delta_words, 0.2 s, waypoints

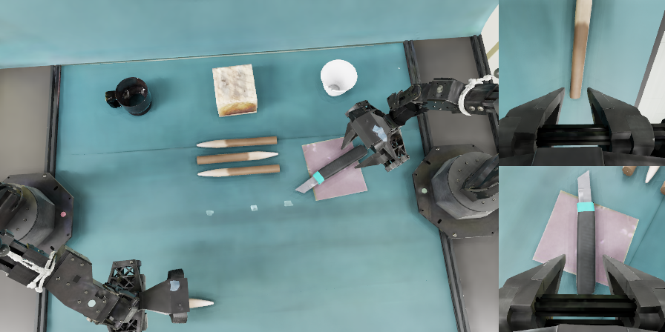R 214 917 290, -49 82 -30, -53 -1 85, 45. L -228 904 -18, 3 100 -2, 11 -2 -99, 28. Camera 965, -1 96 28, 100 1 0

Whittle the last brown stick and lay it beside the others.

R left 1 up 1 away 1 tipaway 0 open 1 L left 7 down 14 near 2 tipaway 1 cw 6 tipleft 1 open 1
